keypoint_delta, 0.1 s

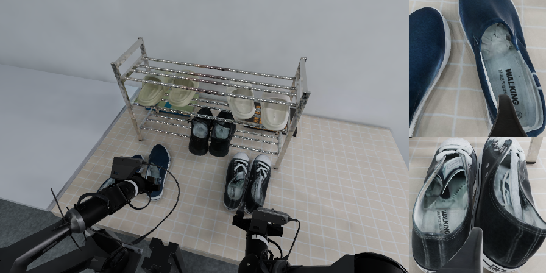R 173 680 295, 25 42 87, 96 -4 -26, 83. L -205 661 396, 12 73 67, 98 0 -18, 43. Camera 789, 0 74 67, 100 0 0

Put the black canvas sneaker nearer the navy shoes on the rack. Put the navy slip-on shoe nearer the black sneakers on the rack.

R462513515508497501499494502 L516498514490507496500510487
